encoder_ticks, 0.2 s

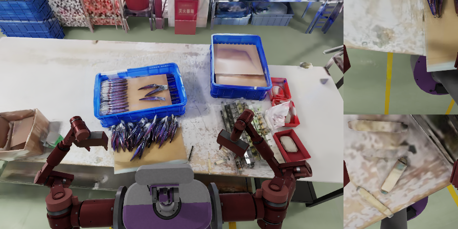R joints 145 -49 -120 -110 73 131 89, 356 -351 83, -1 -1 -100, -65 -76 2, 92. L joints 38 56 -55 -115 -70 128 -59, 384 399 146, 2 -1 -100, 0 -100 1, 92. Camera -144 -26 1221, 57 0 -82, -3 -100 -2
3698,1492,685,794,2876,3535,3063,92,2476,2688,1422,736,1257,3500,1377,92

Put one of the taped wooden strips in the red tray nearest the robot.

3660,1460,704,775,2837,3545,3195,92,2476,2688,1422,736,1257,3500,1377,92
